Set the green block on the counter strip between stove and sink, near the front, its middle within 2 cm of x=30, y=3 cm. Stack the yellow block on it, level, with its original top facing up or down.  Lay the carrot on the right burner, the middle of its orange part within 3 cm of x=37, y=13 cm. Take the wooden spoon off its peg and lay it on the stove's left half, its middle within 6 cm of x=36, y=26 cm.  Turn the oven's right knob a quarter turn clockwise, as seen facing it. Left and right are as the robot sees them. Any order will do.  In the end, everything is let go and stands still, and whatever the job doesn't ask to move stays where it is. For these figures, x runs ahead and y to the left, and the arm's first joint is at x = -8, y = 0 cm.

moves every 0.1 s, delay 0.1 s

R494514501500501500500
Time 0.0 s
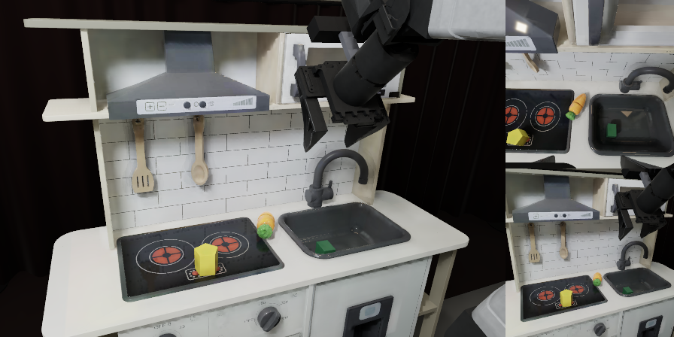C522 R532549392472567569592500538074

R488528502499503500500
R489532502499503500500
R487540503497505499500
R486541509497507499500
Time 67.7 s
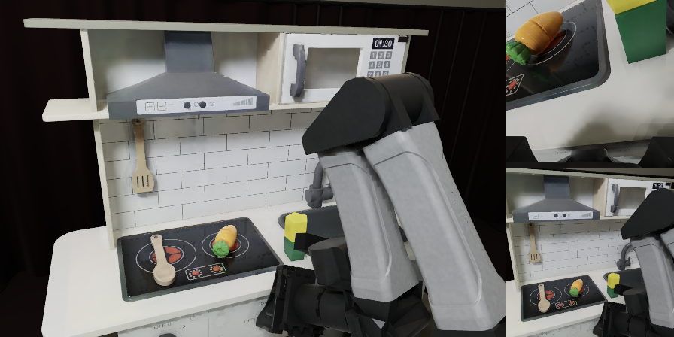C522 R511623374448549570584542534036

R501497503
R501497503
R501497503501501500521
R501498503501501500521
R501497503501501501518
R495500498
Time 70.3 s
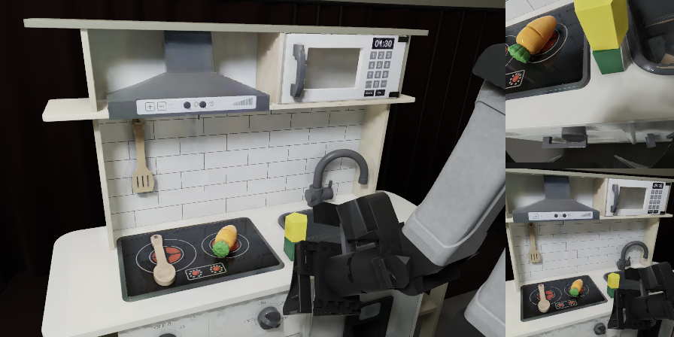C522 R523613369453564561588532534057

R503506493496498498500
R502504495497499498500
R501502498
hold
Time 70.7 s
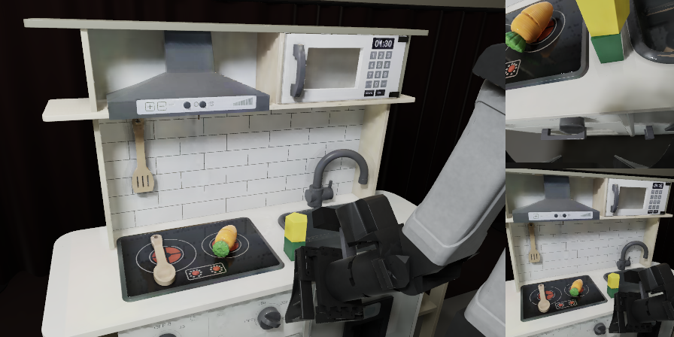C522 R524615367454567558588532534057

R499499502
R499499502
hold
hold
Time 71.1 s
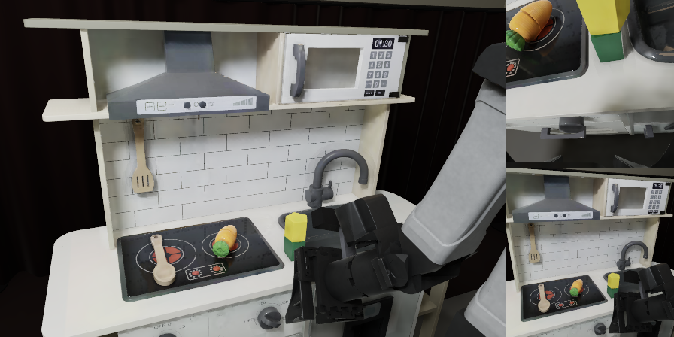C522 R524615367454568557589532534057

hold
hold
hold
hold
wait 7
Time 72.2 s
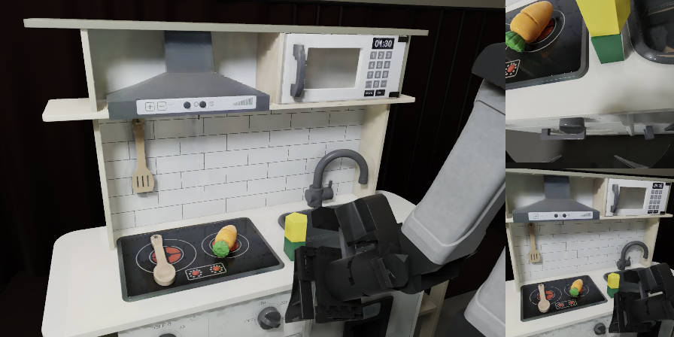C522 R524615367454567558588532534057

done
